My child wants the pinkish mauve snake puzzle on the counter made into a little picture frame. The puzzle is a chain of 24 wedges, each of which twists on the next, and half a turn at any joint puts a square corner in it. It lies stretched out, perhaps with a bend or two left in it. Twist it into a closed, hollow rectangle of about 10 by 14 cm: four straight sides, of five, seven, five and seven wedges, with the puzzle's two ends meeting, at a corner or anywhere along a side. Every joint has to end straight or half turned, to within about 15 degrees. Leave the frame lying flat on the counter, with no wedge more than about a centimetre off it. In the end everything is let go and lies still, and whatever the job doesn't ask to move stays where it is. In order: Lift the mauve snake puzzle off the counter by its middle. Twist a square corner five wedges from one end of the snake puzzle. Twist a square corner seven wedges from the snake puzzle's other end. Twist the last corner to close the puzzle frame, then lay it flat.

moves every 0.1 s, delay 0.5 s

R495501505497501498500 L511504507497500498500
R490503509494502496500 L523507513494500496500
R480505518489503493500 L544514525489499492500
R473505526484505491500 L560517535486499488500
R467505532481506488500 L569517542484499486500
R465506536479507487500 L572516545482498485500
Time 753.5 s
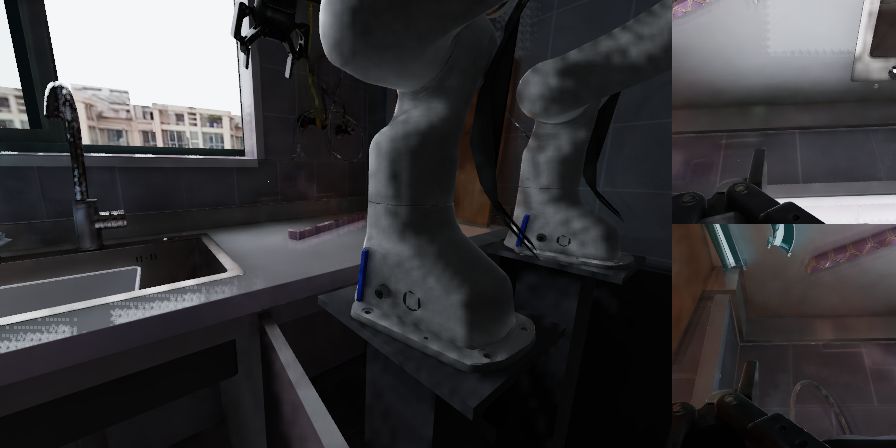C512 R556455471473588539416499446087e654410358 L463455409471588538417497444088e558409292

R463506539478507486500 L572516546481498485500
R463506539478507486500 L572516546481498485500
R467504535480506487500 L563514542483498486500
R471502531483506489500 L555512537485498487500
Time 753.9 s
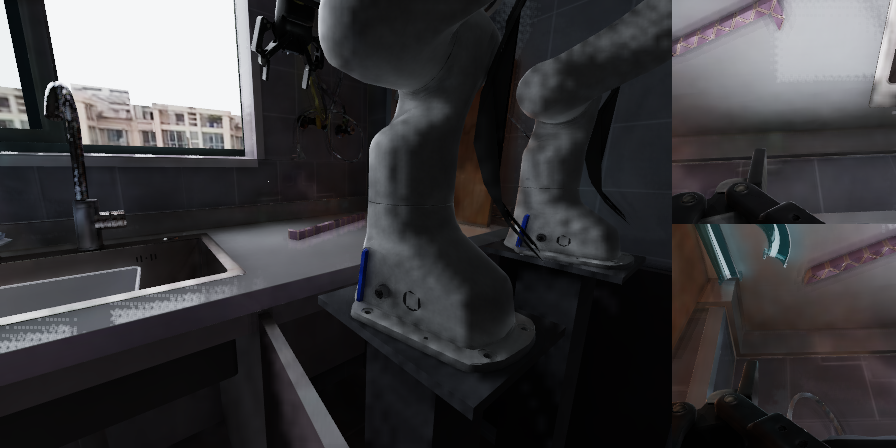C512 R552457473477592533415498447087e648402365 L475460415476592530417497444088e556406295

R478499524487505491500 L541507529488499489500
R485497519491504493500 L532503522491499491500
R492494512494503495500 L521498514494499494500
R498493507497502496500 L515495508496499496500
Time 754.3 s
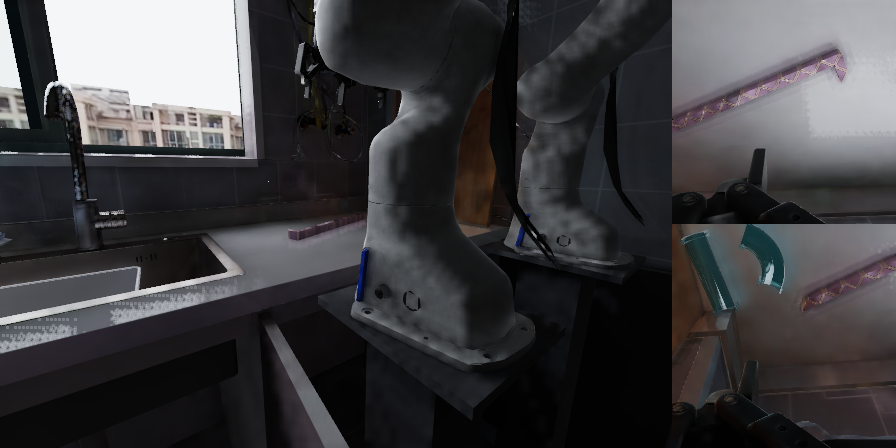C512 R543460482490598515413498451087e632388384 L495467426487598514418497443088e549396306

R502492504499502497500 L511493504498499497500
R504492503500502497500 L510493502
R505493502500502497500 L509493501
R505494502500502497500 L509494500
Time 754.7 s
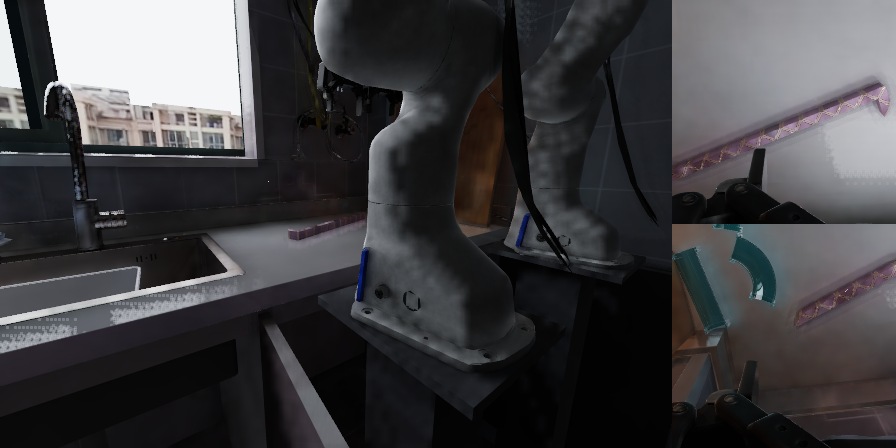C512 R535462488497600501411498454087e620383400 L506471435496600502418498443088e542389318

R505494502500502497500 L509494500
R505495503500502497500 L509494500
R505495503500502498500 L509494500
R505495503 L509494500
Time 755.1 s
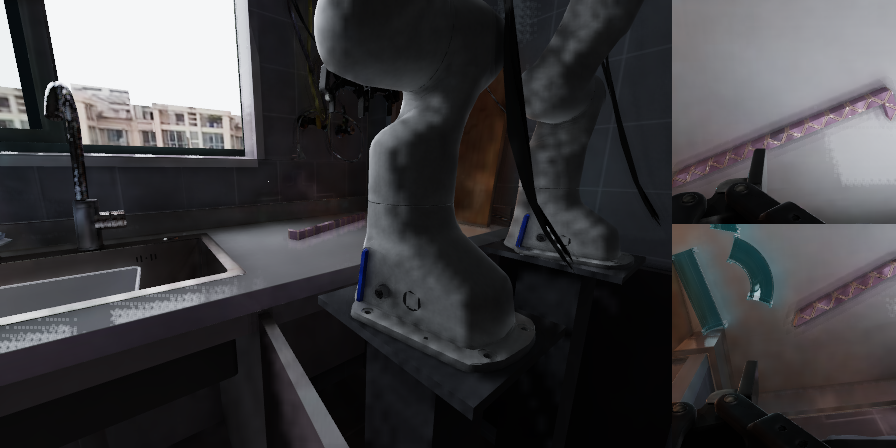C512 R534462489498600501411498455087e618383402 L507471436497600501418498443088e541388320

R505495503 L507494501
R505495502 L505496501
R505495502 L502498501
R504495502
R503495501
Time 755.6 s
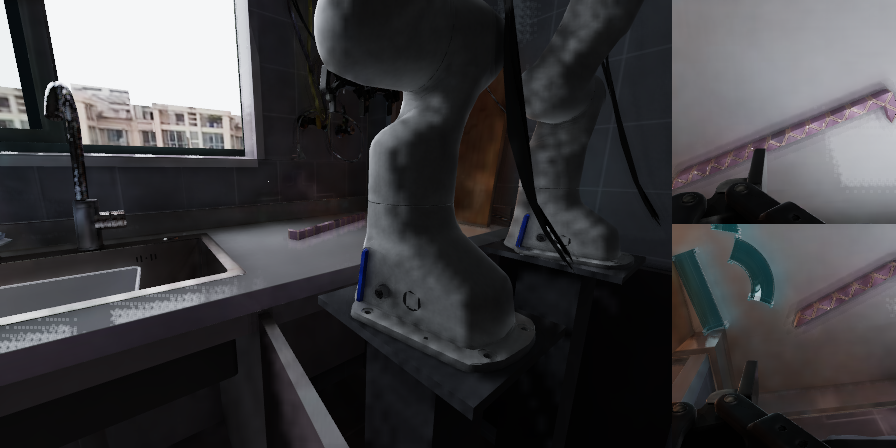C512 R534462489498600501411498455087e618383402 L508471436498600500418499443088e541388320

R503496501
R503496501
R503496501
R504496501
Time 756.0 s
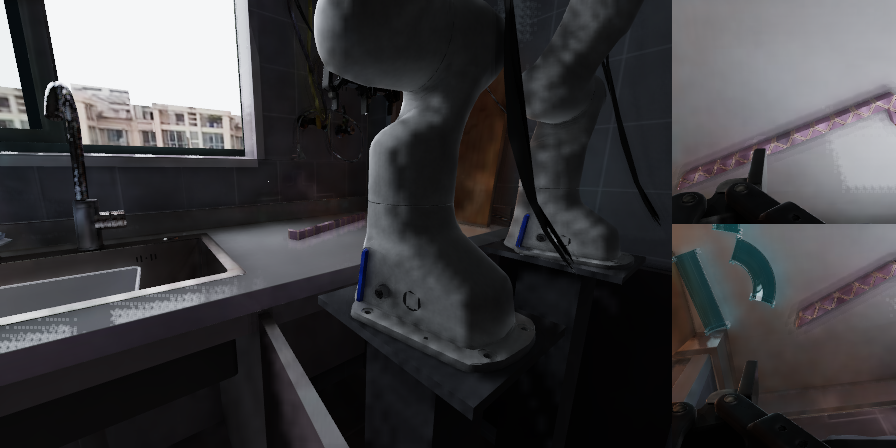C512 R535461489498600501411499455087e618383402 L509470436499600500418499442088e541388320

R504496501
R503497501
R502498501
R502498501
R502498501
R502498501
R504498502500501498460 L499509510500492500460
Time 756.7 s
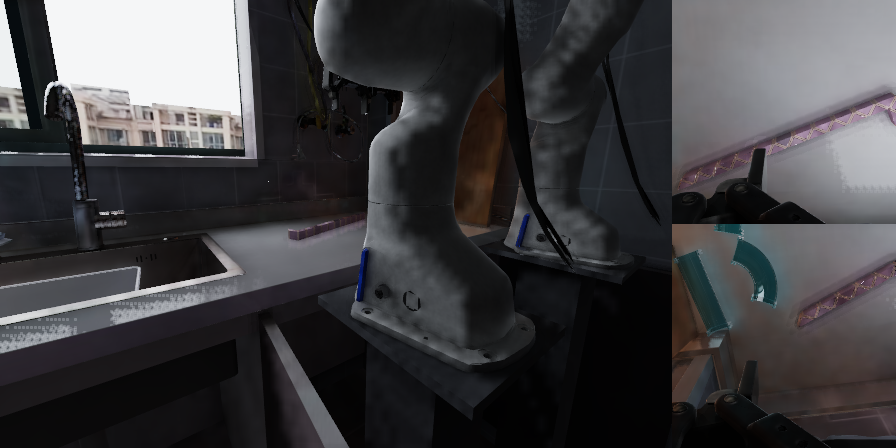C512 R535461489499600501410499456087e618383402 L509470436499600500418499442088e541388320

R504498503500500499460 L497518520500484500460
R507499505500500499460 L494535537500471500460
R509500507500500500466 L490549552501461501470
R513500509500500500476 L489561559500453500480
R516500511499499500485 L489567562500449500490
R518500511499498500494 L488570560500445500500
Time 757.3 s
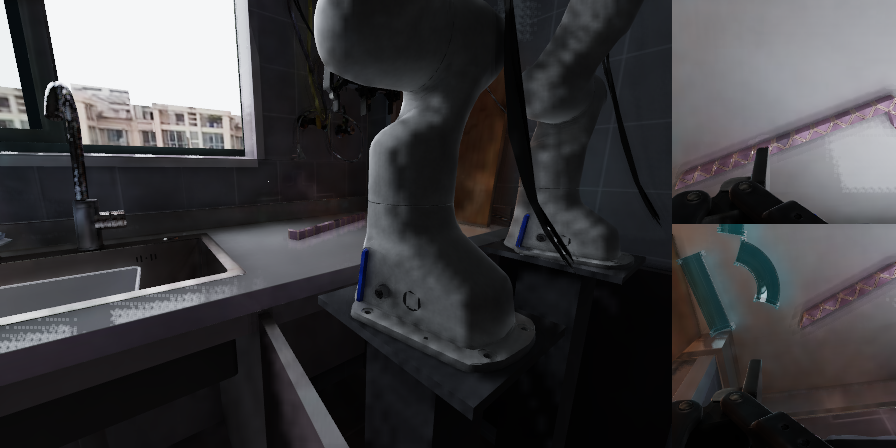C512 R536460489500600501410500456074e618383402 L510471437499600499422499437074e540387324

R519500511 L487570558500443501500
R515500509 L486572552501441501500
R512500506 L488570547501442501500
R508500503 L490553535502458501500
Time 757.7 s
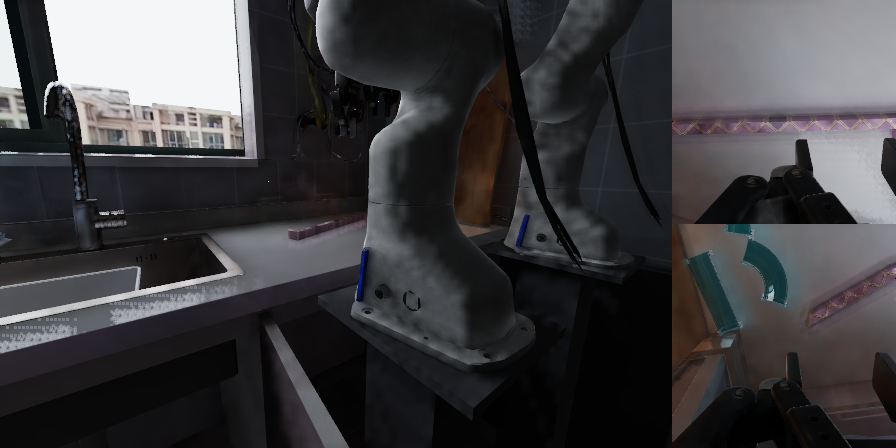C512 R538460491500600501409500458042e618383402 L508483448499600499451499413044e537384336

R505500501 L492554530502456501500
R504500500 L492555527502452502500
R504500500 L492542521502462503500
R504500500 L493541517502466503500
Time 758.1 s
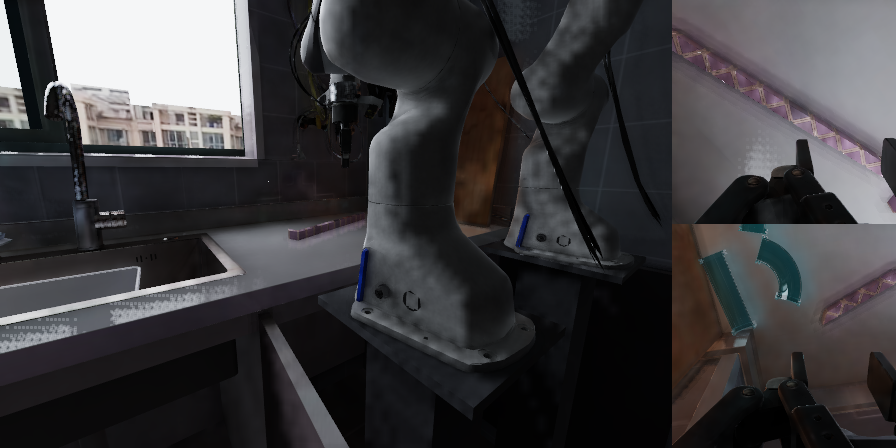C512 R542460495500600500409500458039e618383403 L506504462500600497509497400044e525384358

R504500500 L495540514502468503500
R503500499 L495533511503473503500
R502500499 L496527509503478503500
R501500498 L496516508503487502500
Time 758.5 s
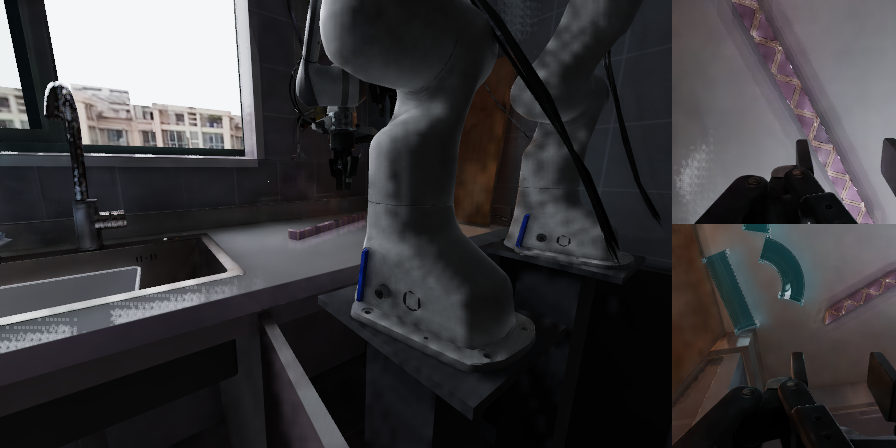C512 R543460495500600500409500458039e618383403 L505520469502600497555496417044e514389372

R500500498 L495506507503494503500
R500500498 L495500506503499503500
R500500498 L495497505503501503500
R500500498 L495498504503502503500
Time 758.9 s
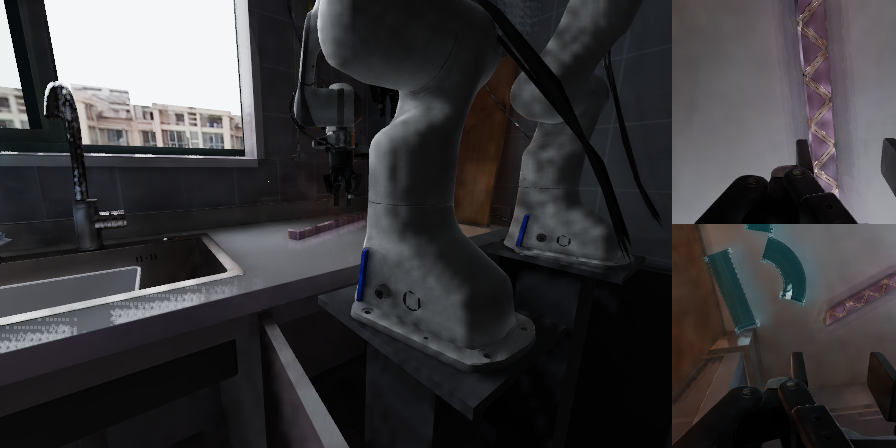C512 R544460496500600500410500456039e618383403 L505532471502600496580496440044e509394381

R500500498 L495498503503502503500
R500500498 L495498503503502503500
R500500498 L495498503503502503500
R500500498 L495498503503502503500
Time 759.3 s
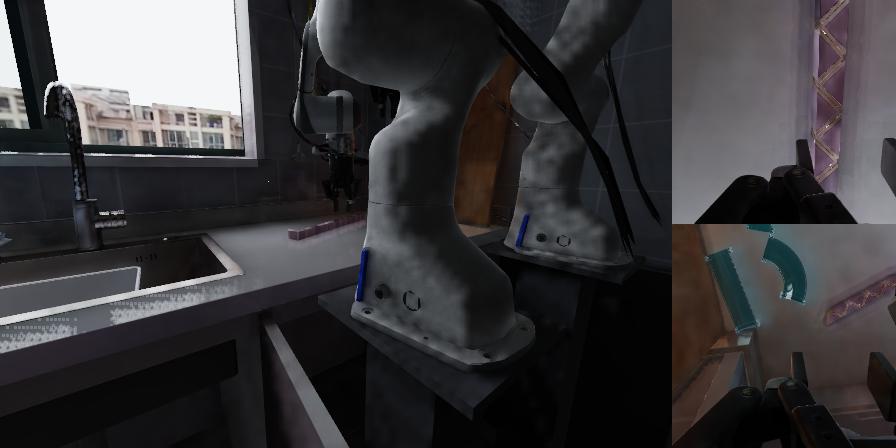C512 R544460496500600500410500456039e618383403 L505536471503600496585495448044e508395383

R500500498 L495498503503502503500
R500501498 L496499502502502502500
R500501498 L498499500
R500501498 L499499498
R499501498 L499499498
R499501498 L499499498
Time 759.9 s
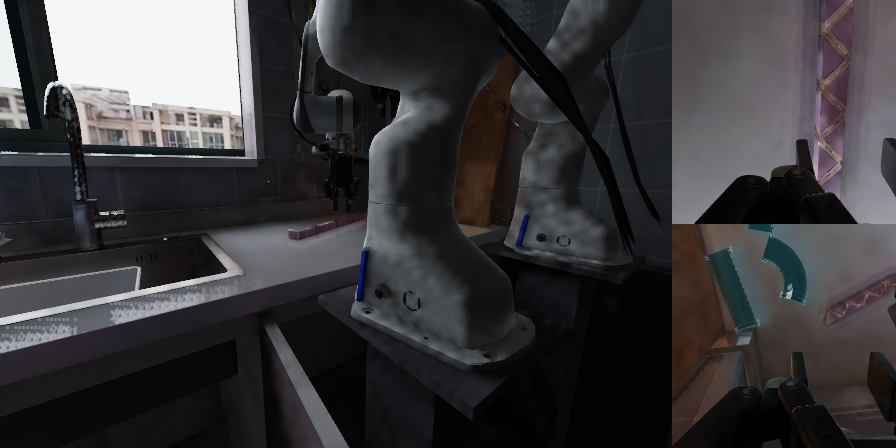C512 R544460496500600500410500456039e618383403 L504535472502600497585497448044e508395383

R499501498 L499499498
L499499498
L500499498
L500499498
L500499497
L500499497
L500499497
L500499497
L500499497
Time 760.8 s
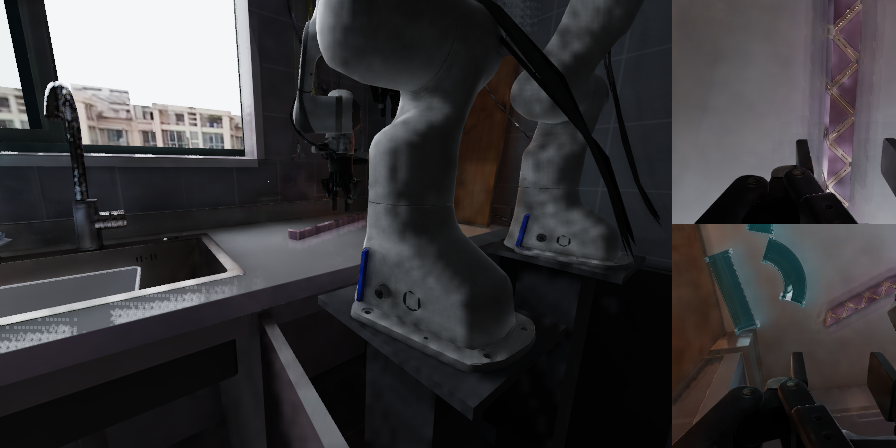C512 R544460495500600500410500456039e619383402 L503535473501600498585498447044e508396384

L500499497
L500511496
L500522496
L500528497
L502532499
L502528502
L502523504e501512518
L502516505e504509514
L502510505
L504506506500498499460
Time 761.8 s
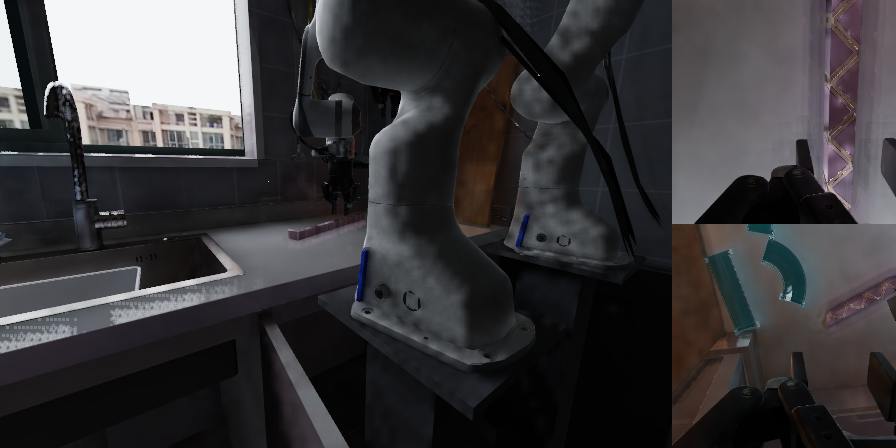C512 R544460495500600500410500456039e619383402 L503540471500600499584499445044e508397385

L503505506500498498460
L503505505500498498460
L503505505500498498470
L503505504500498498480
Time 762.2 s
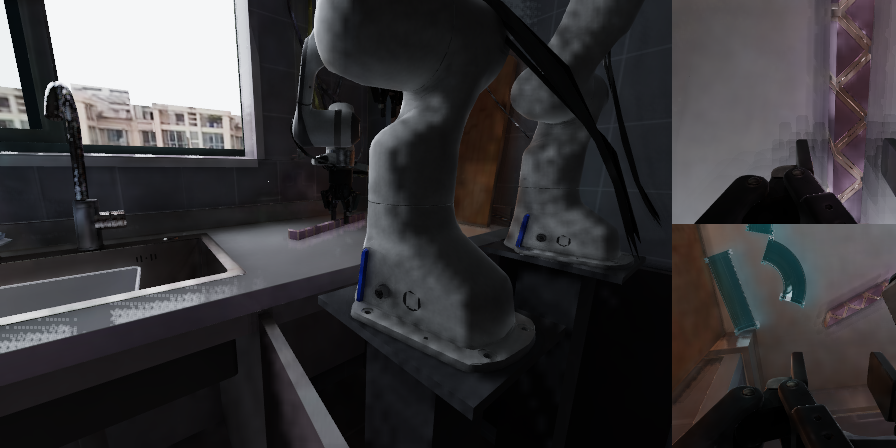C512 R544460495500600500410500456039e619383402 L503545470499600499584500445044e508398388

L503505504499498498485
L503505504499498498485
L503505504499498498485
L503505504499498498490
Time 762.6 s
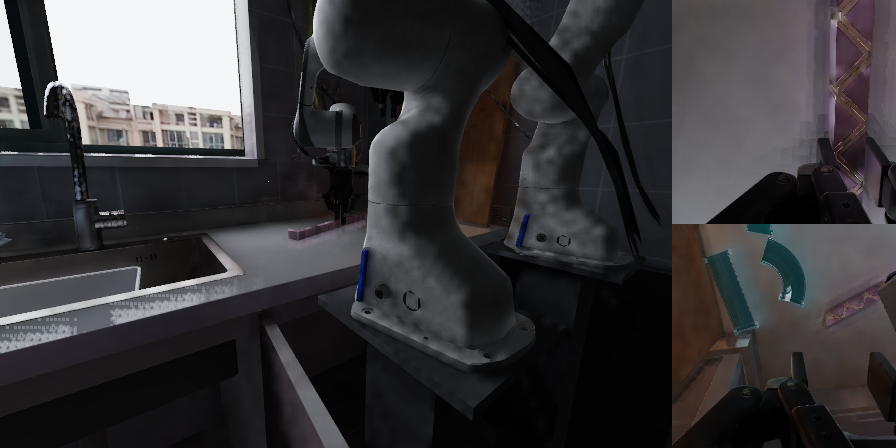C512 R544460495500600500410500456039e619383402 L503545471498600499583501445016e509399389

L503505504499498498490
L503505504
L503505503
L502499502
L502492501
L501480499
L501467499
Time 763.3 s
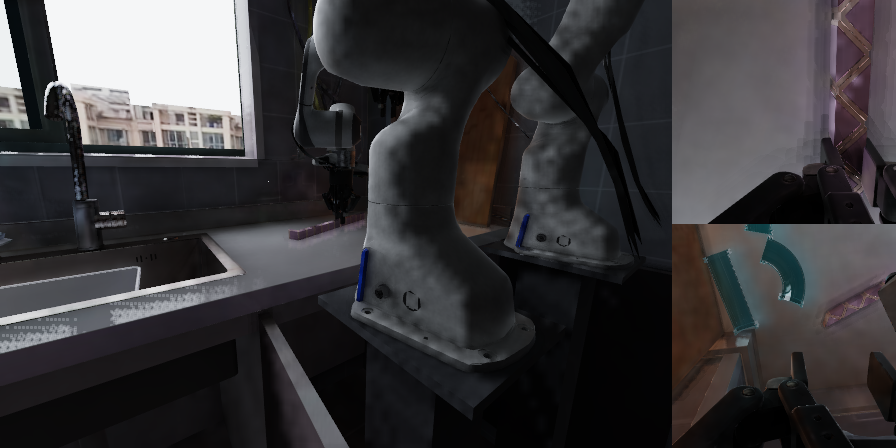C512 R544460495500600500410500456039e619383402 L503545471499600499584501446016e509399389

L500454498
L499444496
L497444494
L496448492
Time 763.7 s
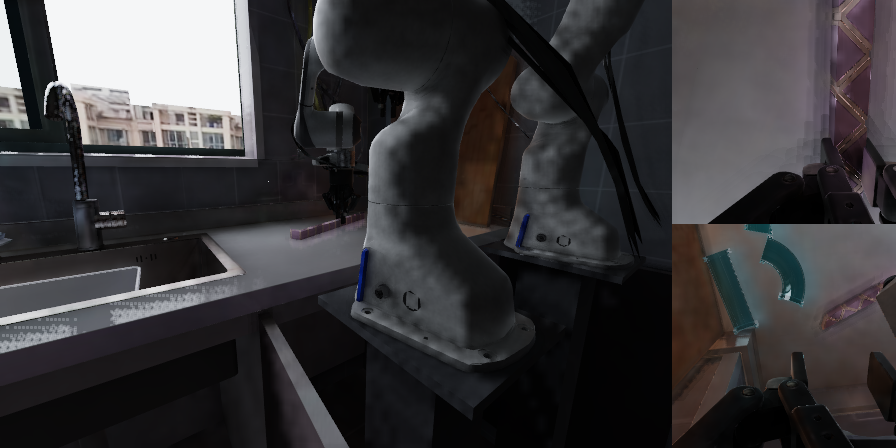C512 R544460495500600500410500456039e619383402 L503545472500600500585500447015e509399389

L496460491
L497471490
L497481490
L498488490
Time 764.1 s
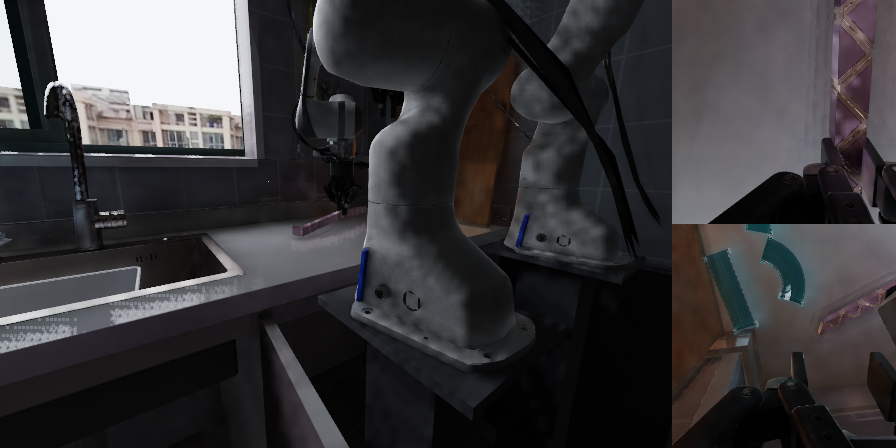C512 R544460495500600500410500456039e619383402 L504535474501600499585499448015e511395384

L497491490
L497491490
L497491491
L497491491
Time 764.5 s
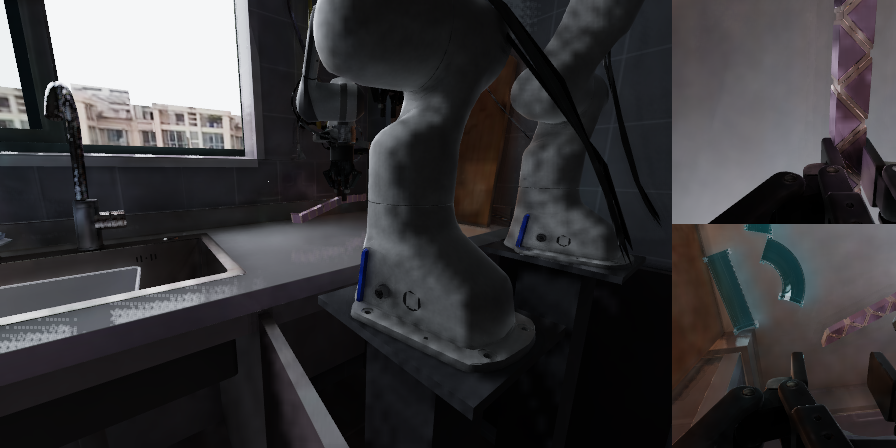C512 R544460495500600500410500456039e619383402 L504527474500600500585499447015e514392379

L498491491
L498491491
L498482491500504498490
L498473491502506495490
L496457490506512490490
L494445488509517485490
L493438484514522481490
L493436481518526479490
R493499492 L493441479522528479490
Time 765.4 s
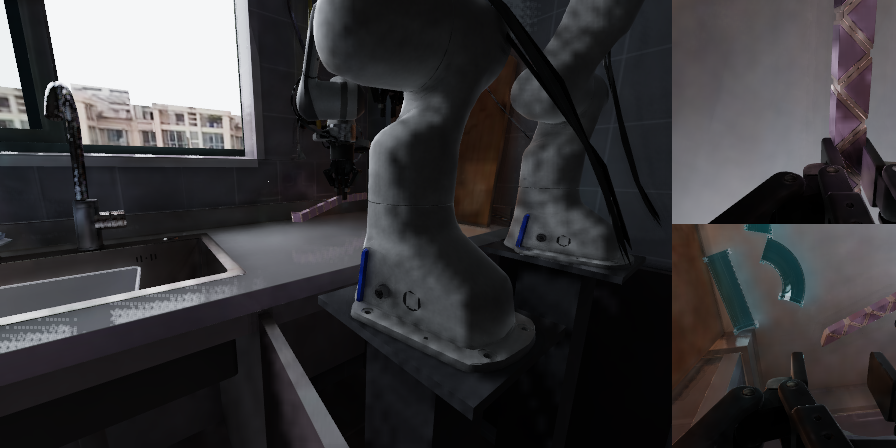C512 R544460495500600500410500456039e619383402 L505526474502600500584498446015e514391378

R486498484 L494447478525529478490
R500500500 L500500500500500500490
R500500500 L500500500500500500490
R504500504
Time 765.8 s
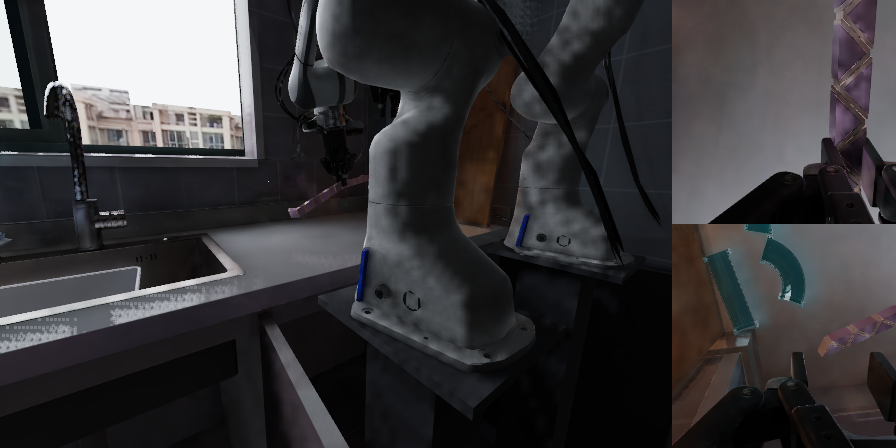C512 R544460495500600500410500456039e619383402 L504513476521597509574490434015e515389372

R503500503
R502500502 L497498500
R502500502 L496498500
R502500502 L496498500
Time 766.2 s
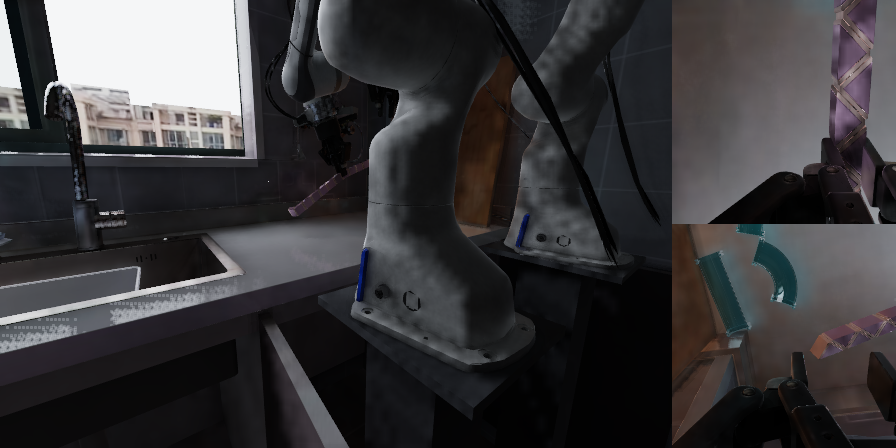C512 R542460493500600500410500456039e619383402 L505507475532594513566488425015e516387367

R502500502 L496498500
R502500502 L497498500
R502500502 L498498499
R502500501 L499499499
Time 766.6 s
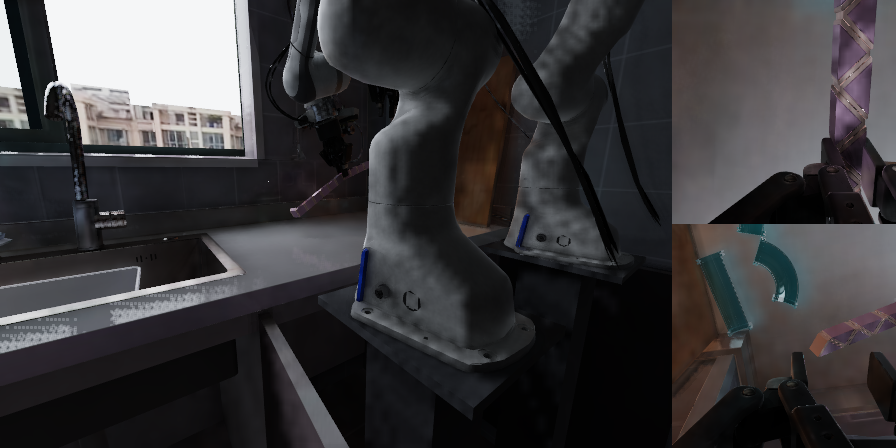C512 R542460493500600500410500456039e619383402 L506508475533594513566487426015e516387368

L499499498
L499499498
L499499498
L499499498
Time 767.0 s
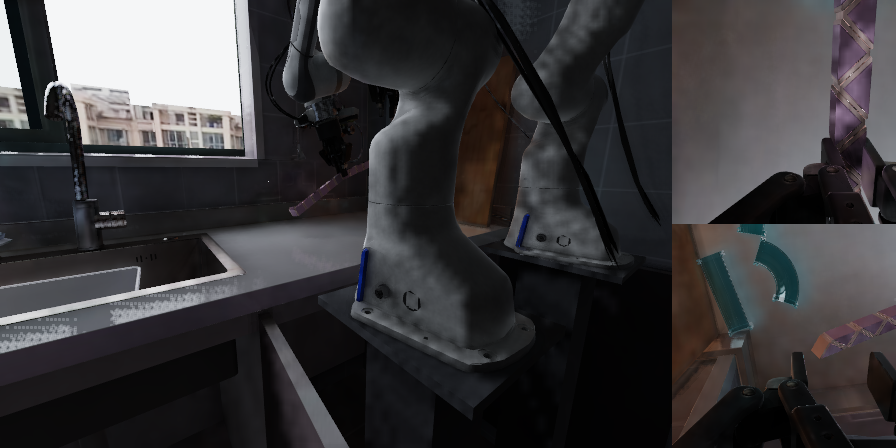C512 R542460494500600500410500456039e619383402 L505508475531594513566488426015e516387368

L499499498
L499499498
hold
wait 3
L501500498
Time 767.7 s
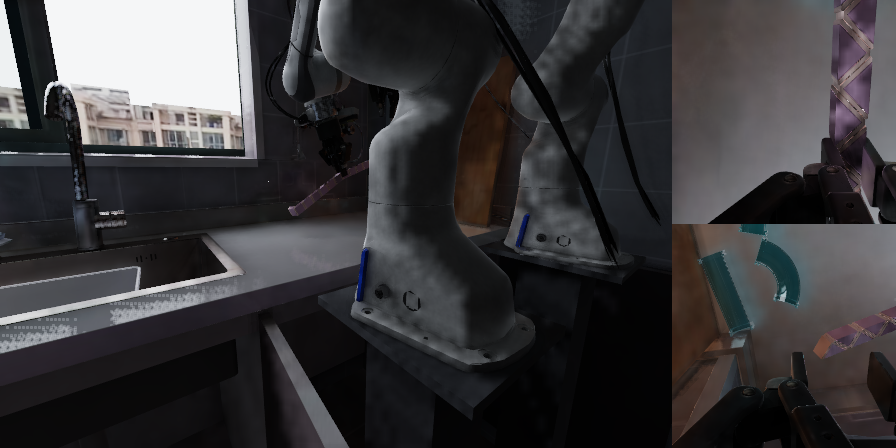C512 R542460494500600500410500456039e619383402 L505507475531594513566488426015e516387368

L501501498
L501501498
L500501498
L500501498
L500501498
L500501498
L500501498
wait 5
R500498500 L500496499502502498490
R500496500 L499493498504504496490
R500491500 L499487497507507493490
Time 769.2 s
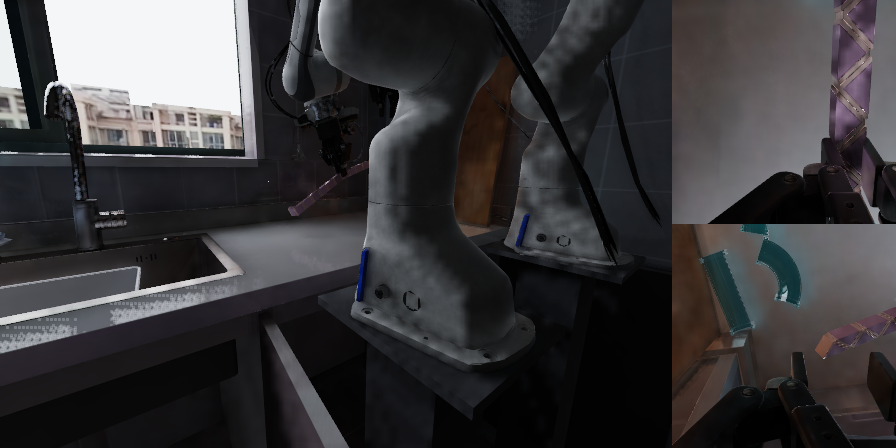C512 R543460494500600500410500456039e619383402 L505507475531594513566488426015e516387367

R500485500 L499482495510510489490
R500477500 L498476493513513486490
R500470500 L497472491516515484490
R500472500 L497470491519516483490
R500477500 L498469491521516482490
R497485497 L498470492523516483490
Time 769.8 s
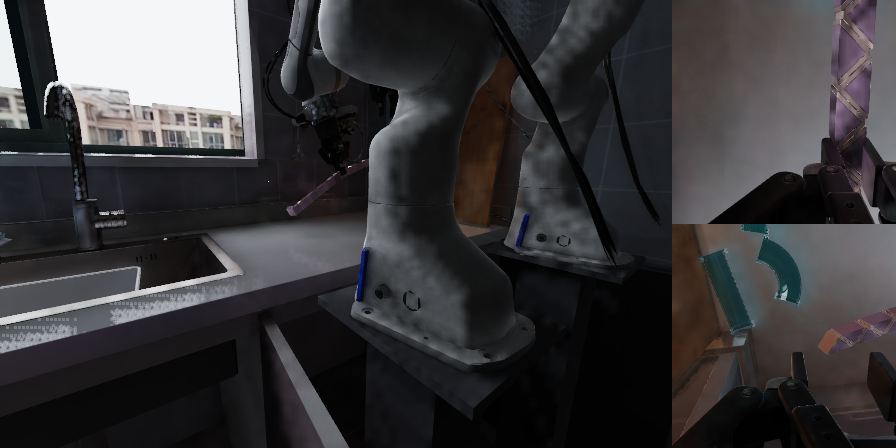C512 R543459494499600501410500456039e619383402 L504505474535592516561490422015e516386366

R494490493 L498471492524515483490
R482492480 L497473493525514484490
R472491468 L496473493526513484490
R461488455497501500500 L496474493526512484490
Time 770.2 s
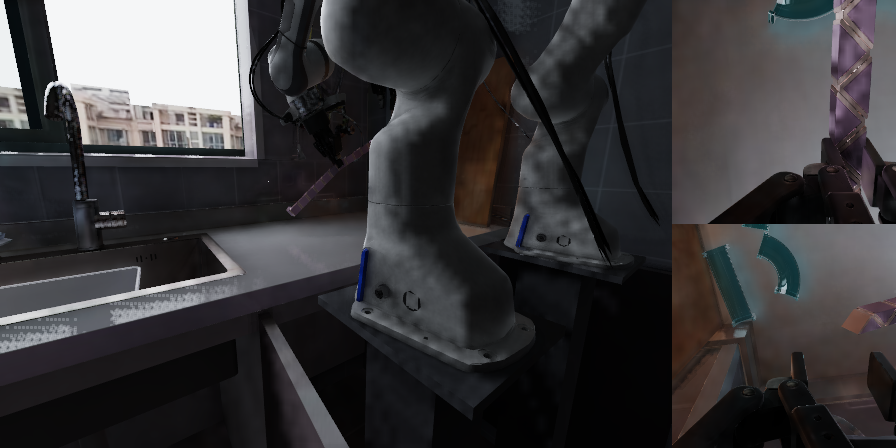C512 R543453494499600502410500456039e620383401 L502499472549585522549494413015e516386363

R454486447497501501500 L495476494526511484490
R452485442497502502500 L494478495526509485490
R452485442496502502500 L493481497526508486490
R452486442496502502500 L492484498526507486490
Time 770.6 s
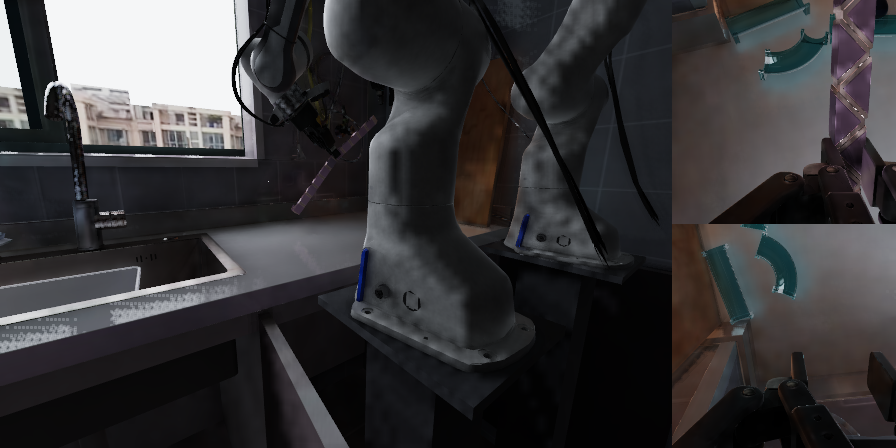C512 R541451492500600502411501454039e619383400 L500492468565570530535507407015e514385360

R452486443496502501500 L491485498526506486490
R452491443496502501500 L489485498526505486490
R450496443495502501500 L487485498527505486490
R450506444494502501500 L485484497528504485490
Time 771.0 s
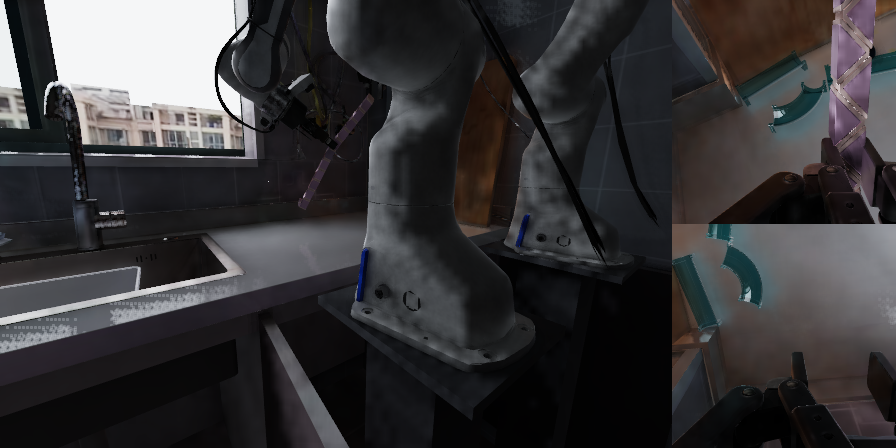C512 R528448478499600503412501453039e619383398 L498485463576553536526525407015e511386360

R450513447494502501500 L483484497529503485490
R456514457495502501500 L482486499527501486490
R461513466495503501500 L482489501525500488490
R470507477495503501500 L484491504520500490490
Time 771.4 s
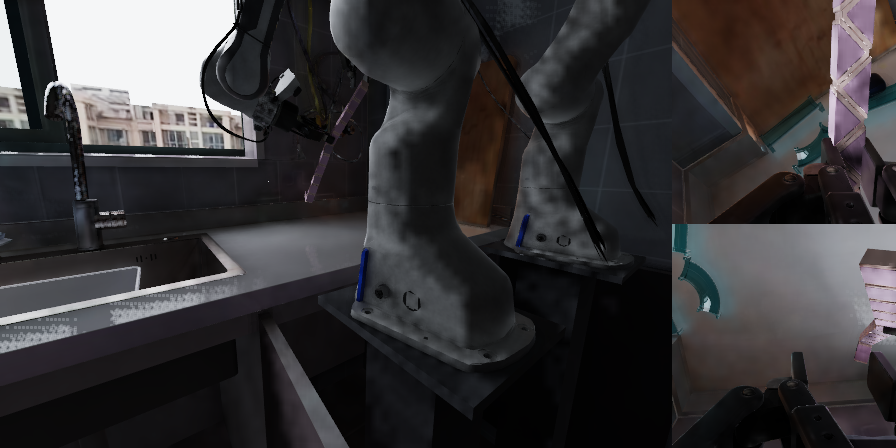C512 R515446461498600504412500452039e618384396 L497481459584536540523543413015e506387361

R476503485496503502500 L486492506516500492490
R482499491496503502500 L488493509511499494490
R485497494496503502500 L490494510508499495490
R487496494497502501500 L491494511506499496490
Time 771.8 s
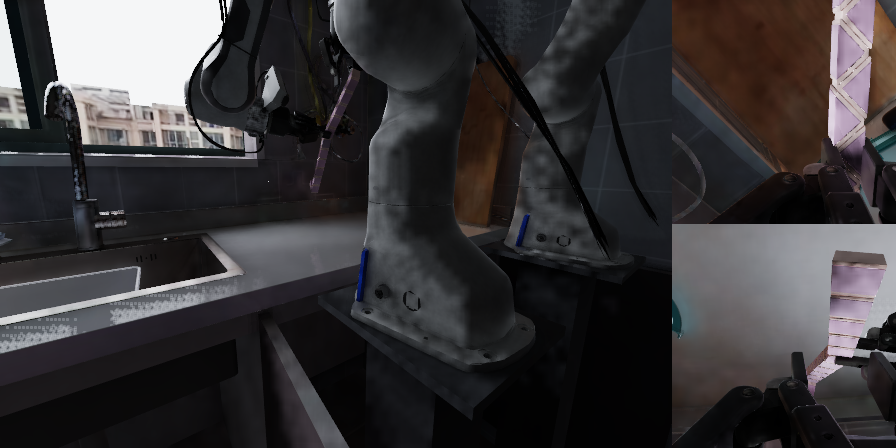C512 R504451445499600503413500451039e615383397 L494477453589513543526562426015e499389363

R488496494497502501500 L492494510505499497490
R488497494497502501500 L492495510504499497490
R489497494497502501500 L492495510504499497490
R489497495497503501500 L492496510504499497490
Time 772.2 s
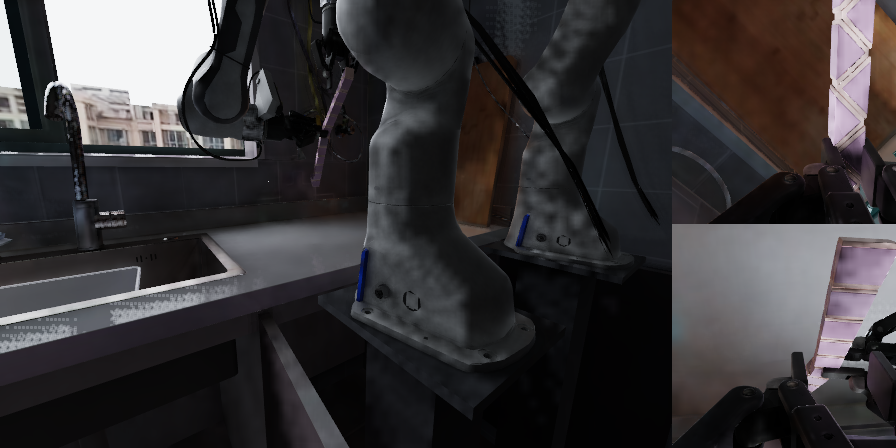C512 R501452443498600502412500452039e614383399 L492477452590506543529568432015e495391364

R489497495497503501500 L492496510504499497490
R489497495497502501500 L493496510504499496490
R489497495497502501500 L493496510504499496490
R489497495497502501500 L493496510504499496490
R490497495497502501500 L493496510504498497490
R490497495497502501500 L492496510504498497490
R490497495497502501500 L493497508503499497490
R490497495497502501500 L494498507503499497490
R490497495497502501500 L494498506503499498490
R491498495497502501500 L495498506503499498490
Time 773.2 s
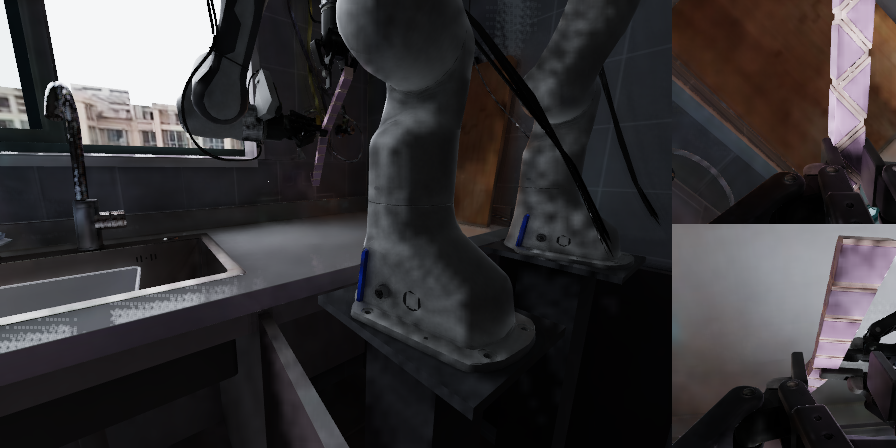C512 R500452443498600502412499452039e613383399 L492476453590505543529568433015e494392365

R493498496497502501500 L495498506503499498490
R496499497 L495497506503499498490
R498499498 L495497506502499498490
R500499498 L495497506502499498490
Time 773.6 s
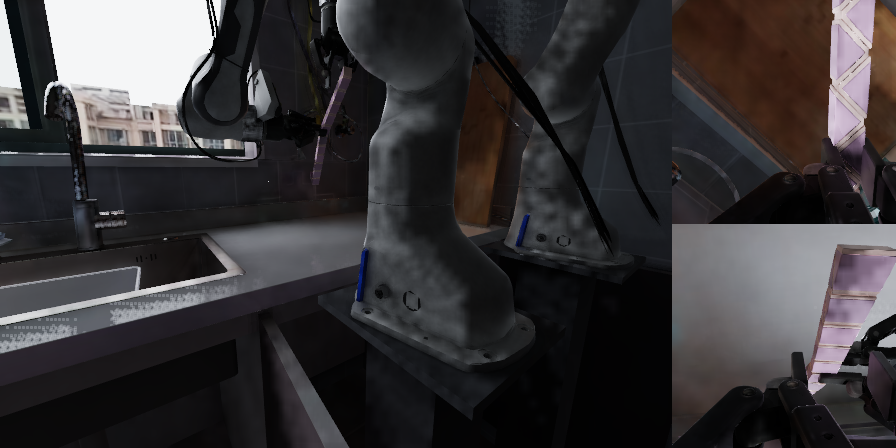C512 R500452443498600502412499452039e613383399 L492476453590504544530569434015e494392365

R500499498 L495498506502499498490
R501499498 L495498506502499498490
R501499498 L495498506502499498490
L495498506502499498490
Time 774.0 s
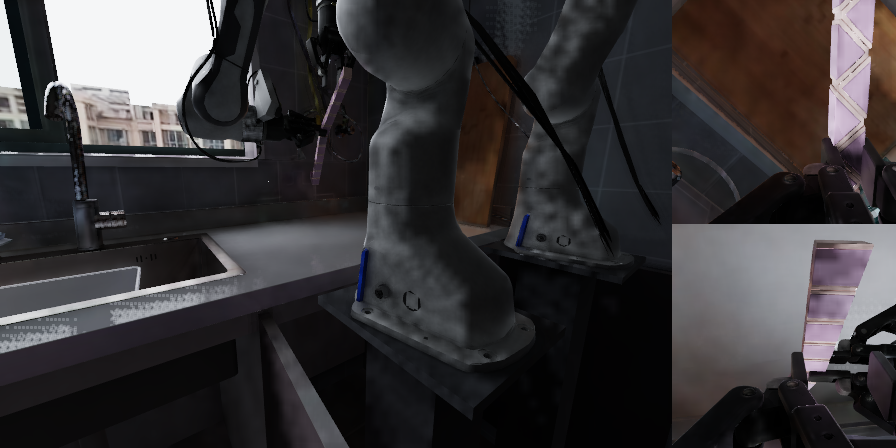C512 R498451442497600501412498453039e612383401 L492476454590504544530569434015e494392365

R504506497498501501500 L495498506502499498490
R508513495497501502500 L495498505
R508520496498501502500 L497499503
R507524497 L498500502
R507522498
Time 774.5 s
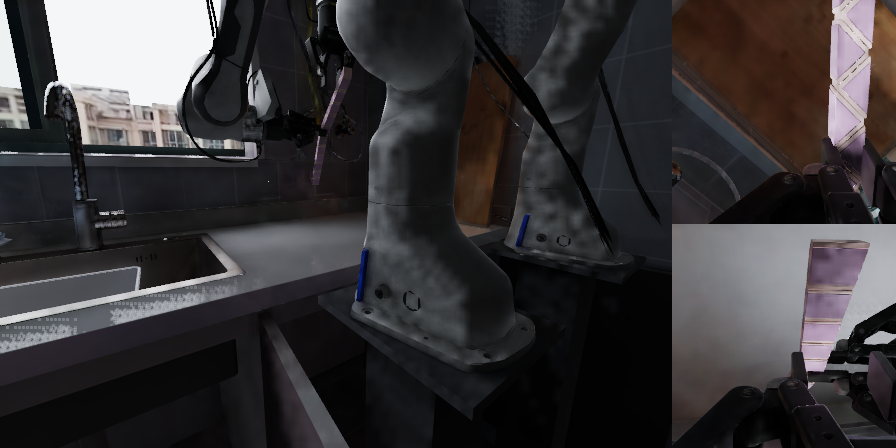C512 R497451442497600500411497454039e612383401 L492476454590503544530569434015e494392365

R507518499
R506512499
R506508500
R506505500
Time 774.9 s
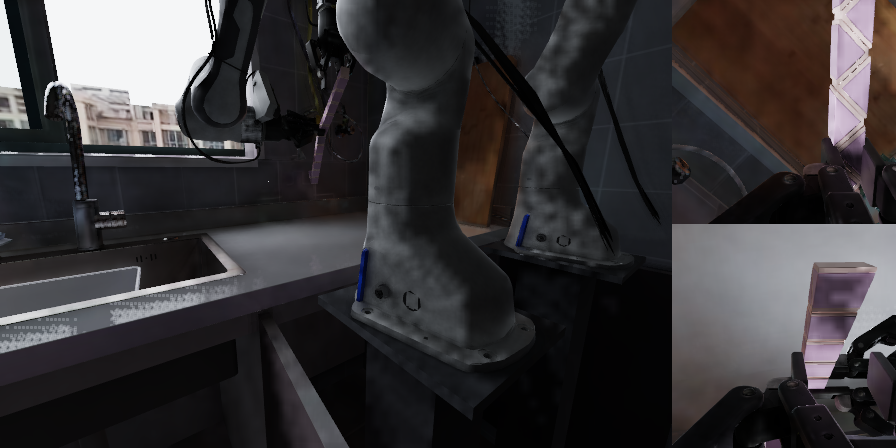C512 R497454441496600497411495455039e612383401 L490476455589502545531569435015e493393366

R506503500
R506502499
R506502499
R506502499
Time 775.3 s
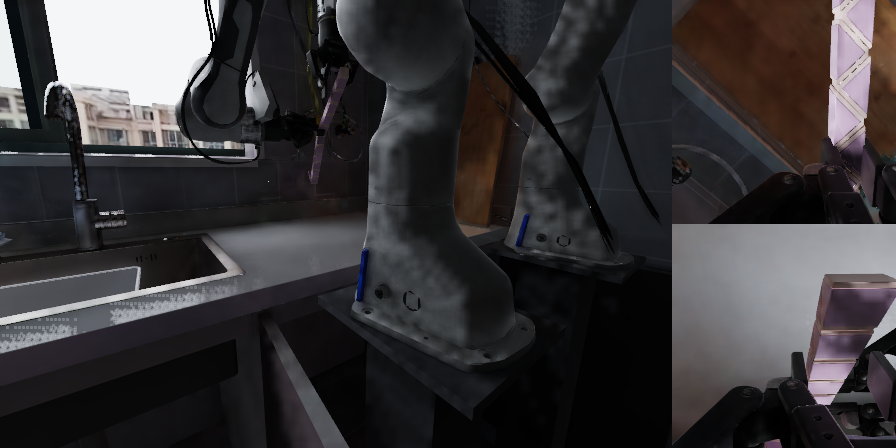C512 R498459441496600497411495455039e612383401 L490476455589501545531569435015e492393366

R505501500
R503501500
R502500501
hold
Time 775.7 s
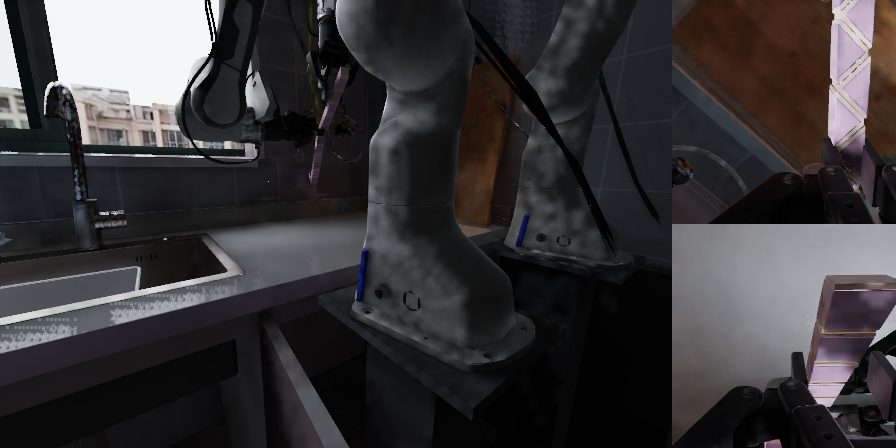C512 R498459441496600497411495455039e613383401 L490475455589501545531570435015e492393366

hold
R499500502
R498500502
R498500501
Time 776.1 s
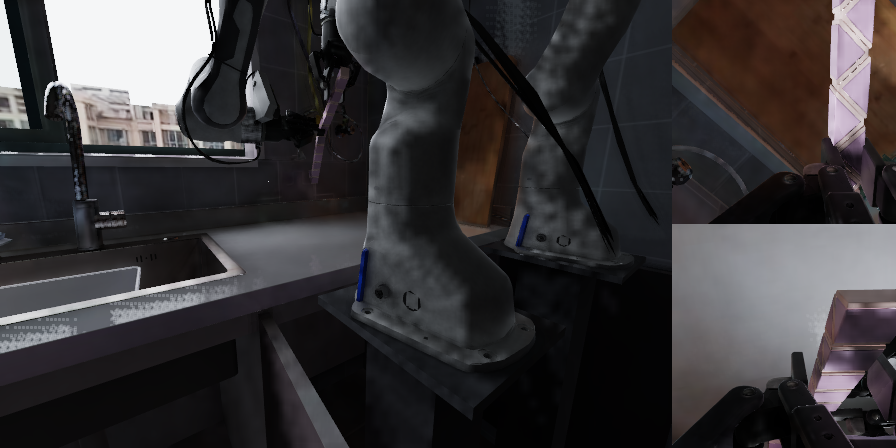C512 R499460440495600498411495456039e614383399 L490475455589501545531570435015e492393366

hold
hold
hold
hold
